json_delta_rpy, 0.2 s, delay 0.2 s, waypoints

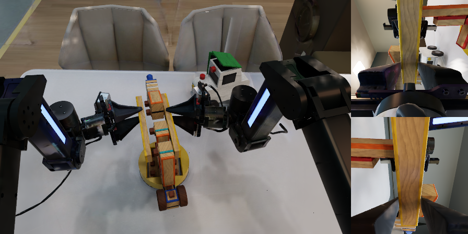R 450 -10 180, 18 98 0, 0 0 100, 31. L 461 72 182, 26 -97 0, 0 0 -100, 31. Camera 5 27 702, 64 -7 -76, -11 -99 0

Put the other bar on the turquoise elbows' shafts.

{"right": {"position": {"x": 0.3, "y": 0.3, "z": -0.6}, "rotation": {"roll": -0.1, "pitch": 0.1, "yaw": -0.8}, "grip": 0.00}, "left": {"position": {"x": -0.2, "y": -5.0, "z": -1.5}, "rotation": {"roll": -0.1, "pitch": -0.1, "yaw": 0.1}, "grip": 0.00}}
